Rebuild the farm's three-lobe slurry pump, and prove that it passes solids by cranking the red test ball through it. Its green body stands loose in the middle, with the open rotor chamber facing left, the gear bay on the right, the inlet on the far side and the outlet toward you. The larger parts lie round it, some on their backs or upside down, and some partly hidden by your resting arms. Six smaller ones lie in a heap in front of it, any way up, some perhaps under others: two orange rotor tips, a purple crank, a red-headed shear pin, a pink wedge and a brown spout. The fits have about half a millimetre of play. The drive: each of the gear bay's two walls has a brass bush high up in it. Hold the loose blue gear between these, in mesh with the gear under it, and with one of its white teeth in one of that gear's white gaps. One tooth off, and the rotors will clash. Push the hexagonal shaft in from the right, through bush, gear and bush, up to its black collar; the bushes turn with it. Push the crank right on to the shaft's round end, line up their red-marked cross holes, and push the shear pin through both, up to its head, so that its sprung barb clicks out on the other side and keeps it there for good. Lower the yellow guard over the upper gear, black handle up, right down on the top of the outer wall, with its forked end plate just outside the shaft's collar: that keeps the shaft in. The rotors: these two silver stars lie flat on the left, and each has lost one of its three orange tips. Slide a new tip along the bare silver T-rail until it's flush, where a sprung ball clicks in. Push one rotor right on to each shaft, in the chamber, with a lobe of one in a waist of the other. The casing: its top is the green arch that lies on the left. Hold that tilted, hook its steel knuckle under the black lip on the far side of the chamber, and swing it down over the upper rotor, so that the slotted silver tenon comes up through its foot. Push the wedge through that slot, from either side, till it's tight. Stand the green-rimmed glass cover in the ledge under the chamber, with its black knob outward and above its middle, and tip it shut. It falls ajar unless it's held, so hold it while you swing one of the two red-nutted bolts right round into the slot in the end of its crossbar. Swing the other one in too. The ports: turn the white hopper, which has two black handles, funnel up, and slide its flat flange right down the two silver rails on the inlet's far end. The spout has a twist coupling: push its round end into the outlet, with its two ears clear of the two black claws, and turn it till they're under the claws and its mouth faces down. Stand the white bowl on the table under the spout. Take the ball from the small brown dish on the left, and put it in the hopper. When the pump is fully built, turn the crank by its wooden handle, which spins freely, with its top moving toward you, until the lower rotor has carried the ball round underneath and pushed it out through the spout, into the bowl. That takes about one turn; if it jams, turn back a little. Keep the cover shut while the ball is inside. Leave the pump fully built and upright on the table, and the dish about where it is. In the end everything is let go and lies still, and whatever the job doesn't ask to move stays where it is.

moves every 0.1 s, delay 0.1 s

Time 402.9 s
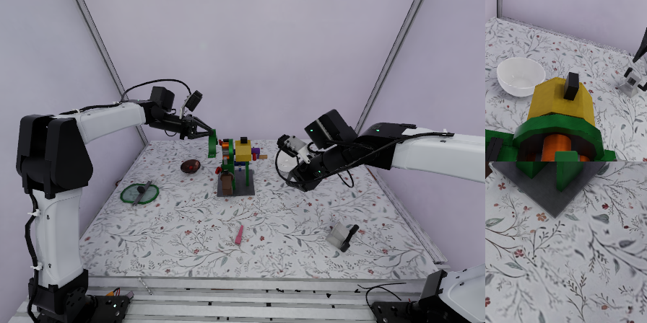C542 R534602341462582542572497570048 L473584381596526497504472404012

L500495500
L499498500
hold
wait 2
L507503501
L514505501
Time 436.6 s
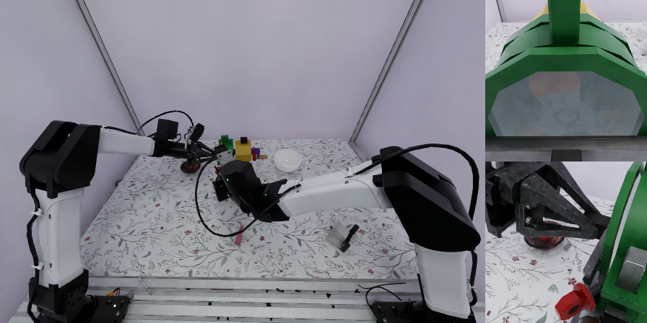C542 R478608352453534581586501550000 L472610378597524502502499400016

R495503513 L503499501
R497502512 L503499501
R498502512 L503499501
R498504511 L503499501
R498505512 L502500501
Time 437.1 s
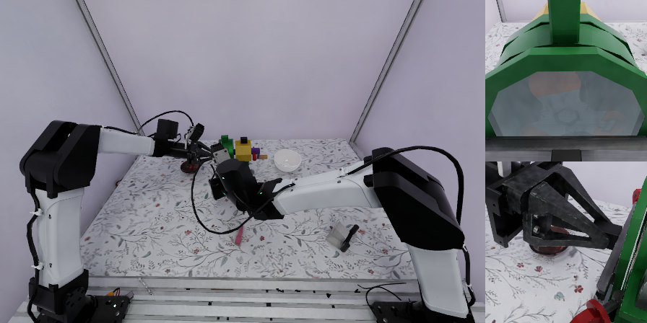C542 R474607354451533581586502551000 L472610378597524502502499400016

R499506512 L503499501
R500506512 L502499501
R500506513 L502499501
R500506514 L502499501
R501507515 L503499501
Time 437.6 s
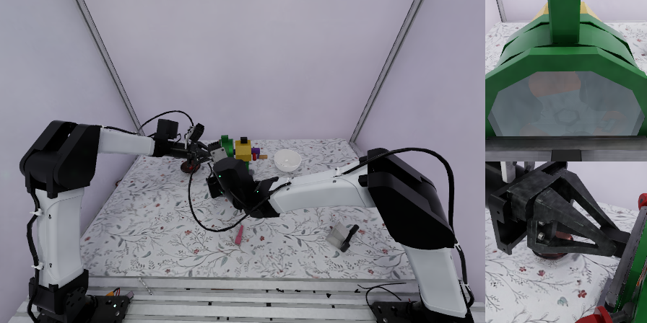C542 R472607355451532581586502551000 L472610378597524502502499400016

R502507514 L502499501
R503507515500501497500 L502499501
R503507515500501497500 L502499501
R503507516500501497500 L503499501
R503507517499501497500 L503499501
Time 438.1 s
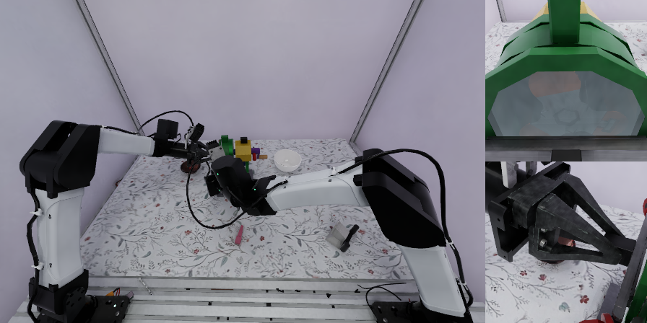C542 R471607357451532581586502551000 L472610378597524502502499400016

R504507517499501497500 L502499501
R505507517499502497500 L503499501
R506507517499502497500 L502499501
R507507518499502497500 L502500500
R508508517499502497500 L502499500
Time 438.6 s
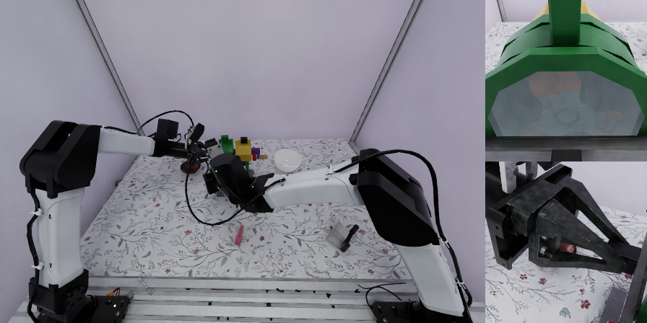C542 R470607359451532581586502552000 L472610379597524502502499400016

R508508515499502497500
R509508515500502497500
R509508514500502497500
R509508514500502497500
R509508514500503497500
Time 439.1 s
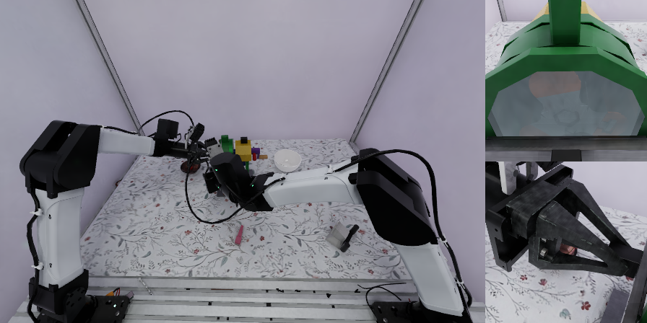C542 R470607359450532580585502552000 L473610379597524502502499400016

R508507513500503497500
R507506510500502498500
R505503505
R505500505
R505500505
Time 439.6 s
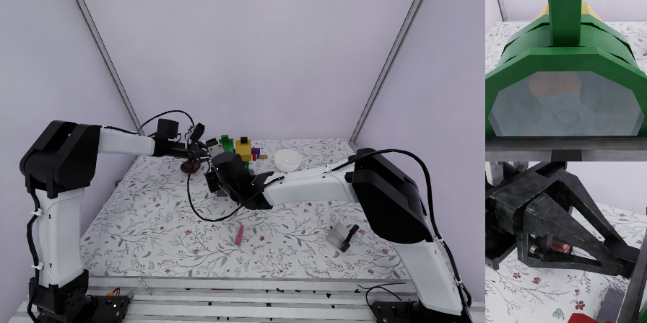C542 R470609361451534580585501552000 L473610379597525502503499400016

R505500505
R504500504
R504500504
R504500504
R504500504
R504500504
R504500504
R504500504
R503500503
R503500503
R503499503
R503500503
R503499502
R502499502
R502499502
R502499502
R502499502
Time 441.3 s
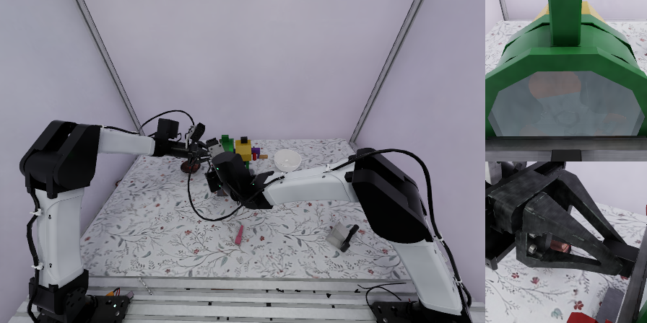C542 R471609362451534580585500552000 L473610379597525503504499400016

R502499502
R502499501
R501499501
R501499501
R502499501
R502499501
hold
R503498498
R505497496
R506496493
R508494490
R509488486
R509481482
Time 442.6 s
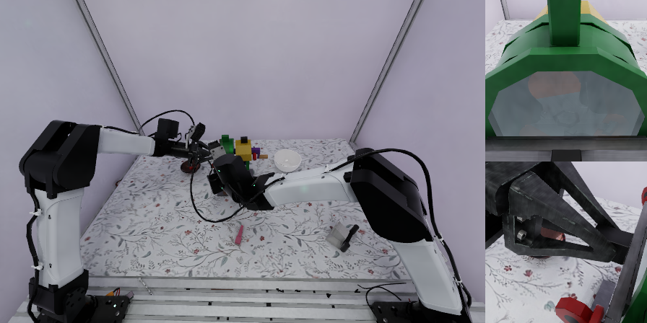C542 R472612362453536581586499551000 L473610379597525504504499400016

R510478480
R503471476501498504500
R500474475501498503500
R499474474501498504500
R499473474501498504500
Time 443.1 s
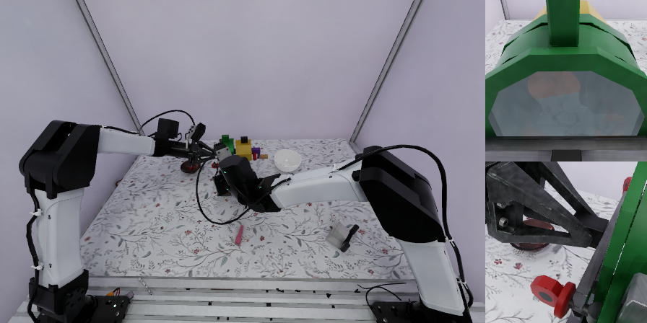C542 R478612360455537581587498549000 L473610379597526504504499400016

R499472473501498504500
R498474475501498504500
R496475476501498504500
R495476478501498504500
R494477479501497504500
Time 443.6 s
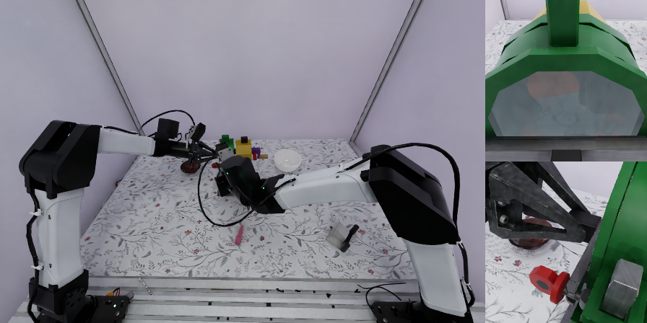C542 R479611359456537582587498549000 L473610379597526504504499400016

R494477479501497504500
R494477479501497504500
R493478481501497504500
R492482486501497504500
R489491487500496503500
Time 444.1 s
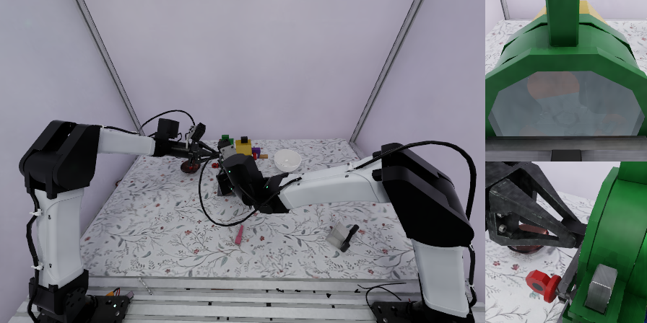C542 R482604358458534584589499545000 L473610379597526504504499400016

R487502487499495501500
R487508488499495500500
R491508493499496500500
R495508498499497500500
R497508500
